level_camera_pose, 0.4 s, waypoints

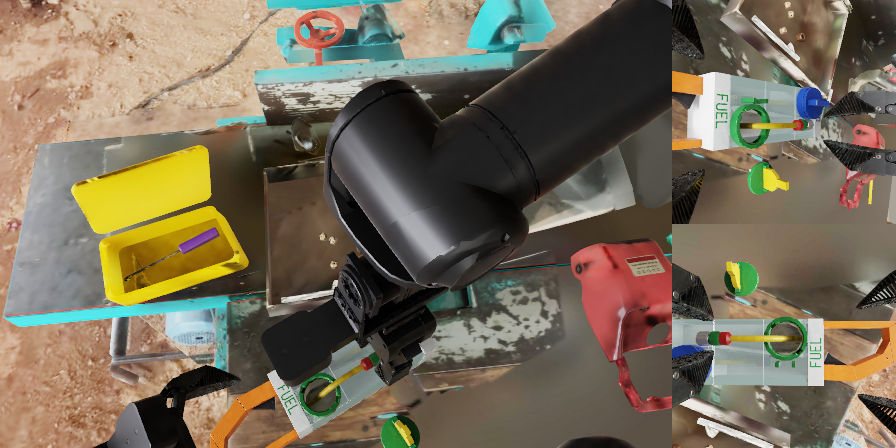R 46 616 157, -4 100 -4, -51 1 86, 30. L -86 669 99, 69 59 42, 52 -1 -85, 95. Camera 757, 0 88 48, 100 0 0
R511654289496600496449501586030 L478667275569559542552499415095

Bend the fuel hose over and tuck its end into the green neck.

R511654289498600498449500586030 L479667275569558542552500415095
